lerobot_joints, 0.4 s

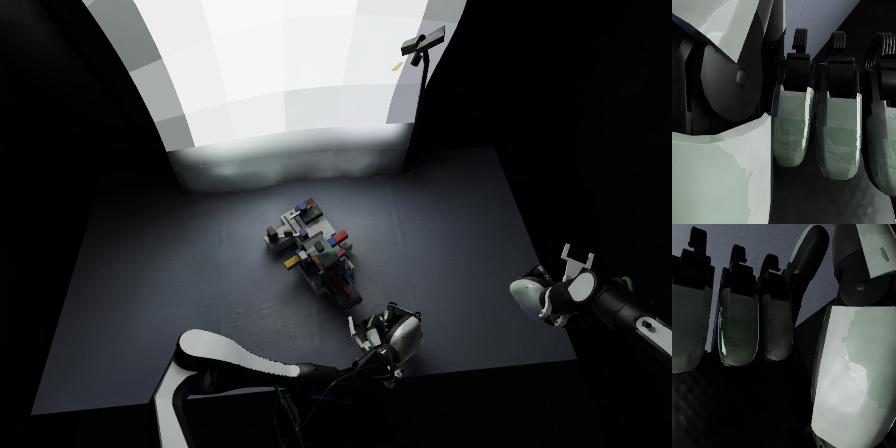R joints -64 -20 55 -113 30 -27, 321 -516 176, -27 -80 -54, -18 -50 84, 9, tips 51 91 63, 56 59 68, 21 75 0, 32 74 -16, 44 72 -32. L joints 41 -106 57 -63 -40 -160, 328 -123 28, 34 10 -94, 27 -96 0, 4, tips 37 -87 64, 38 -60 70, 15 -76 5, 31 -74 -7, 46 -73 -20. Camera 135 9 953, 45 -5 -89, -11 -99 0
{"right_j1.pos": -64.2, "right_j2.pos": -20.2, "right_j3.pos": 54.6, "right_j4.pos": -113.2, "right_j5.pos": 29.5, "right_j6.pos": -27.4, "right_grip.pos": 10, "right_thumb_x.pos": 51.1, "right_thumb_y.pos": 90.8, "right_thumb_z.pos": 62.7, "right_index_x.pos": 55.8, "right_index_y.pos": 59.4, "right_index_z.pos": 67.6, "right_middle_x.pos": 20.9, "right_middle_y.pos": 75.2, "right_middle_z.pos": 0.1, "right_ring_x.pos": 32.0, "right_ring_y.pos": 74.0, "right_ring_z.pos": -15.8, "right_little_x.pos": 43.9, "right_little_y.pos": 72.3, "right_little_z.pos": -32.3, "left_j1.pos": 40.9, "left_j2.pos": -105.9, "left_j3.pos": 57.4, "left_j4.pos": -63.3, "left_j5.pos": -39.8, "left_j6.pos": -160.2, "left_grip.pos": 4, "left_thumb_x.pos": 37.0, "left_thumb_y.pos": -86.6, "left_thumb_z.pos": 64.2, "left_index_x.pos": 38.1, "left_index_y.pos": -60.2, "left_index_z.pos": 70.0, "left_middle_x.pos": 15.4, "left_middle_y.pos": -75.6, "left_middle_z.pos": 4.7, "left_ring_x.pos": 30.5, "left_ring_y.pos": -74.4, "left_ring_z.pos": -7.1, "left_little_x.pos": 45.8, "left_little_y.pos": -72.9, "left_little_z.pos": -19.7}

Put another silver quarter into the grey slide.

{"right_j1.pos": -64.4, "right_j2.pos": -20.2, "right_j3.pos": 54.8, "right_j4.pos": -113.2, "right_j5.pos": 29.3, "right_j6.pos": -27.4, "right_grip.pos": 8, "right_thumb_x.pos": 51.1, "right_thumb_y.pos": 91.1, "right_thumb_z.pos": 62.8, "right_index_x.pos": 55.8, "right_index_y.pos": 59.3, "right_index_z.pos": 67.6, "right_middle_x.pos": 20.9, "right_middle_y.pos": 75.2, "right_middle_z.pos": 0.1, "right_ring_x.pos": 32.0, "right_ring_y.pos": 74.0, "right_ring_z.pos": -15.8, "right_little_x.pos": 43.9, "right_little_y.pos": 72.3, "right_little_z.pos": -32.3, "left_j1.pos": 37.6, "left_j2.pos": -104.0, "left_j3.pos": 53.2, "left_j4.pos": -69.2, "left_j5.pos": -41.2, "left_j6.pos": -155.7, "left_grip.pos": 0, "left_thumb_x.pos": 37.0, "left_thumb_y.pos": -86.6, "left_thumb_z.pos": 64.2, "left_index_x.pos": 38.1, "left_index_y.pos": -60.1, "left_index_z.pos": 70.0, "left_middle_x.pos": 15.5, "left_middle_y.pos": -75.6, "left_middle_z.pos": 4.8, "left_ring_x.pos": 30.5, "left_ring_y.pos": -74.4, "left_ring_z.pos": -7.1, "left_little_x.pos": 45.8, "left_little_y.pos": -72.9, "left_little_z.pos": -19.7}
